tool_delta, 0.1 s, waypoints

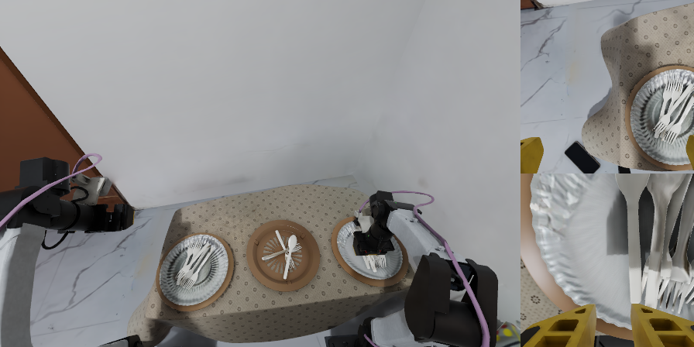R 333 719 314, -1 100 2, 100 1 3, 23. L -403 492 305, -4 88 46, 100 1 8, 94. Camera 795, -1 73 69, 100 2 0

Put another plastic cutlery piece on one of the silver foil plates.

R517440494500499511501 L500500500500500500501
